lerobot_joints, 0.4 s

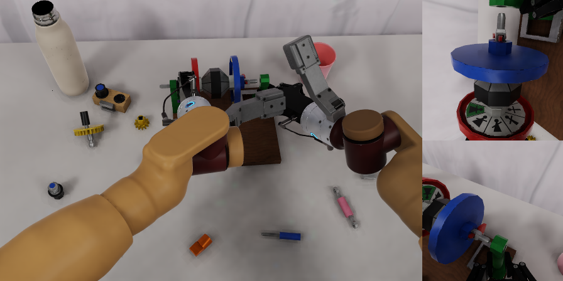R joints 54 20 -57 -51 46 18 8, 699 -98 62, 75 43 -50, 50 -87 1, 16. L joints -69 11 86 -57 5 54 -18, 697 62 92, 82 15 -56, -56 -1 -83, 20. Camera 172 42 774, 51 -3 -86, -6 -100 0
{"right_j1.pos": 54.1, "right_j2.pos": 19.9, "right_j3.pos": -57.2, "right_j4.pos": -51.1, "right_j5.pos": 46.4, "right_j6.pos": 17.7, "right_j7.pos": 7.8, "right_grip.pos": 23, "left_j1.pos": -69.3, "left_j2.pos": 10.8, "left_j3.pos": 86.4, "left_j4.pos": -56.7, "left_j5.pos": 4.6, "left_j6.pos": 54.4, "left_j7.pos": -18.0, "left_grip.pos": 28}

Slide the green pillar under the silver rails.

{"right_j1.pos": 54.0, "right_j2.pos": 18.6, "right_j3.pos": -57.3, "right_j4.pos": -51.2, "right_j5.pos": 46.4, "right_j6.pos": 17.9, "right_j7.pos": 7.0, "right_grip.pos": 18, "left_j1.pos": -69.3, "left_j2.pos": 10.8, "left_j3.pos": 86.4, "left_j4.pos": -56.7, "left_j5.pos": 4.6, "left_j6.pos": 54.4, "left_j7.pos": -18.0, "left_grip.pos": 0}
